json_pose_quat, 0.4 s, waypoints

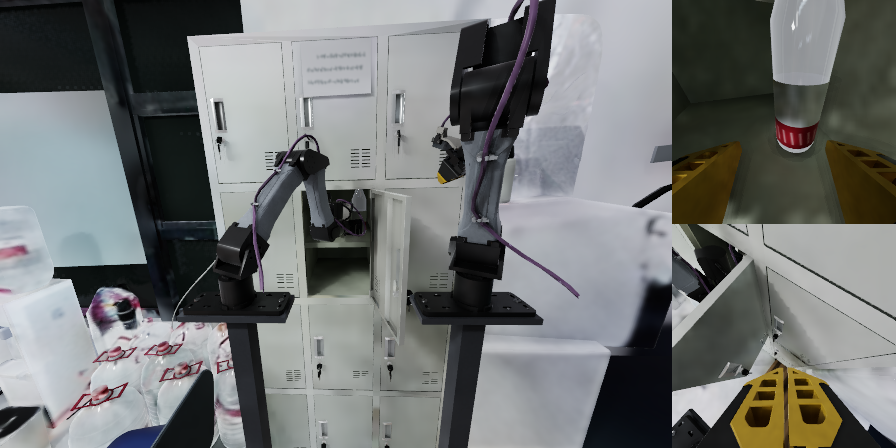R 253 -264 244, 62 38 -69, 60 -80 9, 0. L 528 -5 54, 93 -35 -11, -35 -94 2, 80. Camera -395 7 274, 97 5 -23, 5 -100 -3
{"right": {"position": [0.253, -0.264, 0.244], "rotation": [0.084, -0.866, -0.308, -0.386], "gripper": 0.000}, "left": {"position": [0.528, -0.005, 0.054], "rotation": [0.124, 0.733, -0.124, 0.657], "gripper": 0.080}}

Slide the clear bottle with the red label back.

{"right": {"position": [0.243, -0.209, 0.191], "rotation": [0.133, -0.865, -0.357, -0.327]}, "left": {"position": [0.522, -0.020, 0.053], "rotation": [0.142, 0.726, -0.160, 0.653]}}
